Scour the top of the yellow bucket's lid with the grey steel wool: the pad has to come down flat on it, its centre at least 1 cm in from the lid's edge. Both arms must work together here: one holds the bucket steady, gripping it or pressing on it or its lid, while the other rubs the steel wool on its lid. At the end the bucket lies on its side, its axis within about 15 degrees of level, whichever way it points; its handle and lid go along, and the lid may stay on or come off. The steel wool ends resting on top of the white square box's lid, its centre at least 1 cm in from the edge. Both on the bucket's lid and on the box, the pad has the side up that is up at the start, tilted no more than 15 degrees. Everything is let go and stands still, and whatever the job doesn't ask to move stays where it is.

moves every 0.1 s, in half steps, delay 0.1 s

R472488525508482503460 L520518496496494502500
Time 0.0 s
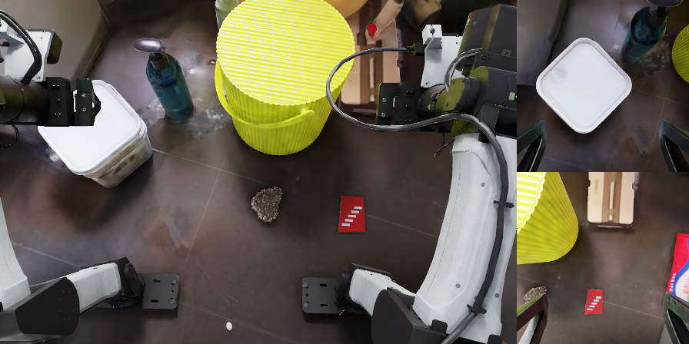C571 R554635322500588548600502498098 L425632323502590544600498498099

R442478549519466506460 L539534492490488505500
R405464579529446509460 L575556485489488507500
R380448597537434513460 L595562482491488511500
R372438602541432514460 L605566479497490512500
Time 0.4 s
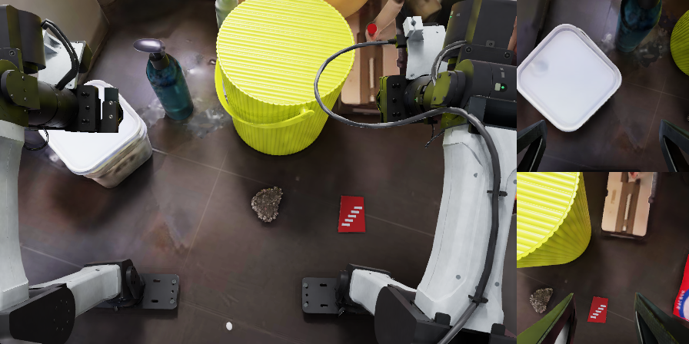C571 R546634328490585551599504513041 L435640322501593536600500497099

R374438597541434514470 L605564483503490514500
R396448575533446511485 L605564485513490515500
R417458558527458508500 L607564486519490514500
R449468535519474506500 L611562486531490509500
